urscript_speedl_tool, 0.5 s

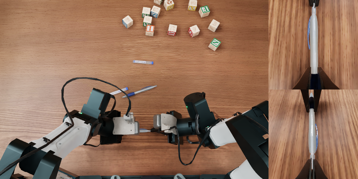R 72 884 148, -83 55 -1, 0 2 100, 5. L -27 881 146, 57 82 1, 2 -1 -100, 10. Camera 898, 0 95 32, 100 0 0

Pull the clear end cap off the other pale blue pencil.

speedl(in_tool([-0.039, -0.008, -0.069, 0.01, 0.00, -0.01]), a=5) # right
rq_move(252) # right
speedl(in_tool([0.001, 0.003, 0.001, -0.01, 0.00, 0.00]), a=5) # left
rq_move(234) # left
